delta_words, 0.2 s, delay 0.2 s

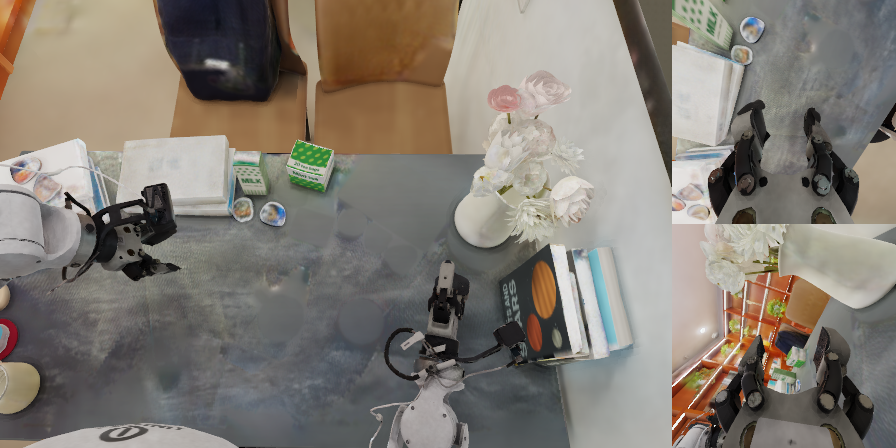R 177 711 197, 22 -8 97, 34 94 0, 72. L -305 703 230, 47 86 17, 33 0 -94, 49. Camera 871, -2 93 37, 100 2 0

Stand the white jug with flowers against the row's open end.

R right 21 up 13 away 23 tipaway 13 cw 2 tipleft 39 open 44 L right 0 tipaway 0 open 1
